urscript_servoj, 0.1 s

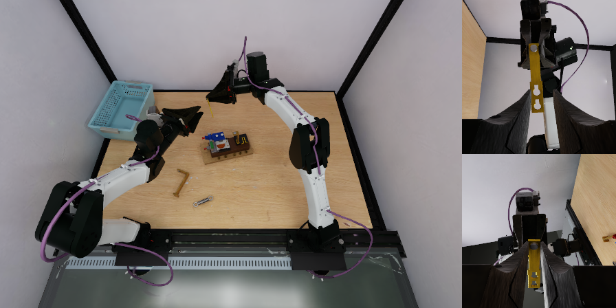R joints 24 136 126 -15 -65 71, 448 70 280, -1 98 -18, -7 -18 -98, 13. L joints -19 77 34 45 10 -99, 374 110 287, 88 -48 4, 3 13 99, 25. Camera -119 -3 849, 50 0 -86, 0 -100 0
servoj([0.4116, 2.3806, 2.2022, -0.2697, -1.1346, 1.2396]) # right
rq_move(217) # right
servoj([-0.3260, 1.3524, 0.6020, 0.7825, 0.1790, -1.7199]) # left
rq_move(183) # left

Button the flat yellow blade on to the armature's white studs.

servoj([0.4130, 2.3992, 2.1995, -0.2143, -1.1512, 1.2711]) # right
rq_move(255) # right
servoj([-0.3458, 1.4041, 0.6030, 0.8155, 0.1597, -1.7459]) # left
rq_move(180) # left
